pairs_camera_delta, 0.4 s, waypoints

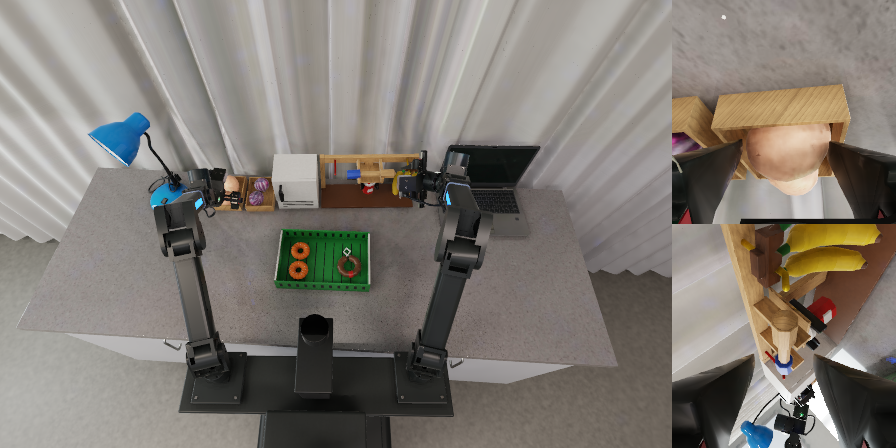R 213 -149 1109, -59 -24 77, 2 95 31, 48. L -394 -91 1272, 9 -7 99, -99 -14 8, 70. Camera 1094, 0 -50 -86

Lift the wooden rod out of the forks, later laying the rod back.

R: position x=-35 y=-15 z=+47 rotation rx=-0.1 ry=+0.2 rz=+0.0 grip=+1 | L: position x=-6 y=+1 z=-52 rotation rx=+0.5 ry=-0.2 rz=+0.1 grip=+1
